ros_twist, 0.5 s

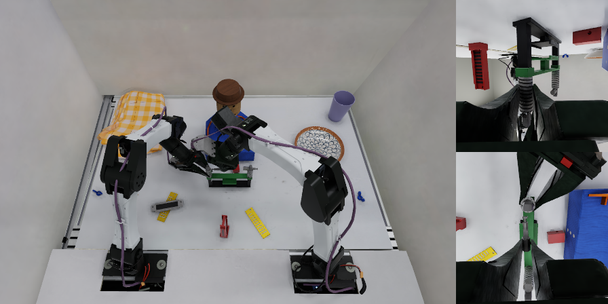R 293 23 140, -2 51 -86, 100 3 0, 12. L 300 82 90, -35 -63 -70, 87 -49 1, 20. Camera -139 -17 935, 53 2 -85, 1 -100 -2

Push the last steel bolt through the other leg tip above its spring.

right_twist: {linear: {x: 0.008, y: 0.011, z: 0.002}, angular: {x: -0.06, y: 0.00, z: -0.06}}
right_gripper: {position: 0.000}
left_twist: {linear: {x: 0.000, y: 0.000, z: 0.002}, angular: {x: 0.00, y: 0.00, z: 0.00}}
left_gripper: {position: 0.000}
